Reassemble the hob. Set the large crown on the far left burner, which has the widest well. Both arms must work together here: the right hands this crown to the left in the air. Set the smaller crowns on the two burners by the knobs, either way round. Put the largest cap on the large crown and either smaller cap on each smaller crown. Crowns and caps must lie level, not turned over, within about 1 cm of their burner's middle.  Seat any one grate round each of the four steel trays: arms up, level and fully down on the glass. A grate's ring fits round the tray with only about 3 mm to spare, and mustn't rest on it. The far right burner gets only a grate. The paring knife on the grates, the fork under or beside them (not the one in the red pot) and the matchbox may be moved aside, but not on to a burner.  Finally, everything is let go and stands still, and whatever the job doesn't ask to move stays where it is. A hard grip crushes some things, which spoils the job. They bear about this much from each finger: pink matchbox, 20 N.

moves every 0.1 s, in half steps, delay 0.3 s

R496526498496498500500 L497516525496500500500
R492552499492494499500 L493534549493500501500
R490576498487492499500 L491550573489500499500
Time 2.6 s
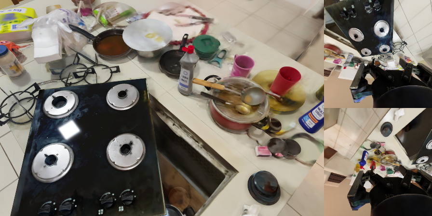C557 R598590298501589546400501501088e581546150 L408589307502588548400499505088e415545158

R491566500490492498500 L490544570491500500500
R494568504490490498500 L490548581489500499500
R494570504491488496500 L489544587488500501500
R494578504489488495500 L490544594487500500500
R496562505491490496500 L492534580489502499500
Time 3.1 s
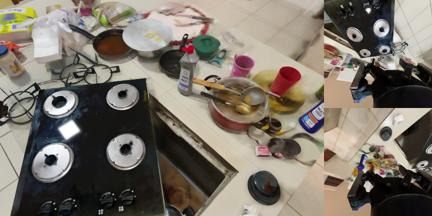C557 R596600297500592540400500499088e582545152 L406596314501590544400499504088e415538166

R498566505491490496500 L495536583489502499500
R498568504489488495500 L495538588489502499500
R498578504489488495500 L494544594489502499500
R498564504491490496500 L497536580492502499500
R498568505489490495500 L497540584492502499500
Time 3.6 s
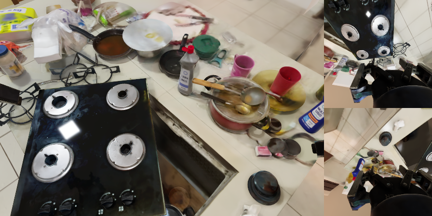C557 R594614296498595532400501493088e583540157 L404605327500593537400499503088e414527186

R497572503489488495500 L495542588492502499500
R496580505487486494500 L494544594490502498500
R498566504491488496500 L498536581493502497500
R498568504489488495500 L499540585491502496500
R498570504489488495500 L499542590490504498500
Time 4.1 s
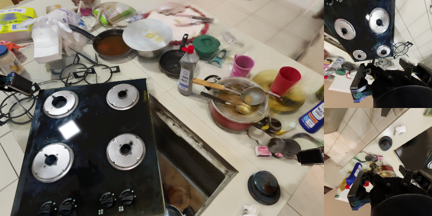C557 R593626296498597525401501488088e584535164 L402613338499595532400498503088e413522203

R497580503489488495500 L495546597490504498500
R498566504491490496500 L498538582493504497500
R498570504489488495500 L497542584492502499500
R498572504488488497500 L495546588492502499500
R496580505486486496500 L494548594490502498500
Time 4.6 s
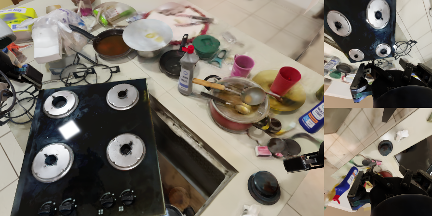C557 R591639295498598518402501483088e586528175 L401621351499597526400499503088e414521222

R498568504491490496500 L497538578493504497500
R498572504489488495500 L498542582490504498500
R498576504489488495500 L498544582488504497500
R496582505486486496500 L497546589486502496500
R498566505488490497500 L497538573488502497500
